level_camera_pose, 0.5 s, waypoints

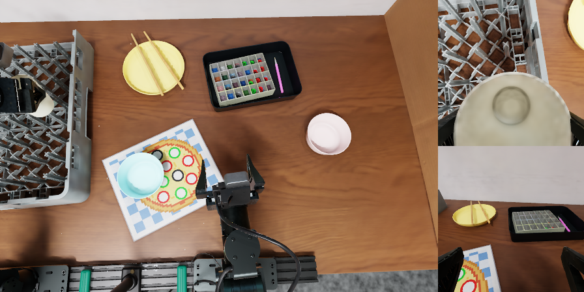R 23 531 109, -14 12 98, 99 -1 14, 91. L -424 518 263, 2 88 48, 100 -1 -4, 73. Camera 699, 2 96 27, 100 -2 0
R506633277486512598599499514091 L394630316502588548600499496073

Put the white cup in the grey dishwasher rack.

L389630318501586550600500498063
